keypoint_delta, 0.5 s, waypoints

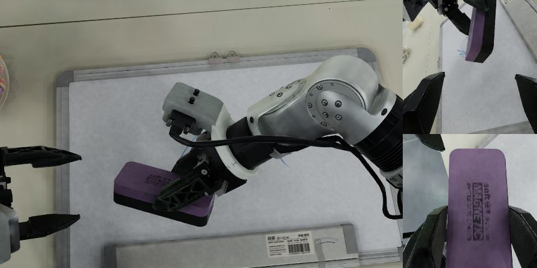R -36 567 125, -75 59 -29, 24 66 71, 49. L -144 552 122, 89 41 21, -10 61 -79, 66. Camera 672, 0 95 32, 100 0 0

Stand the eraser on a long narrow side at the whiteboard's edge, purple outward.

R490499505503516529483463463 L508492505493505495506504481
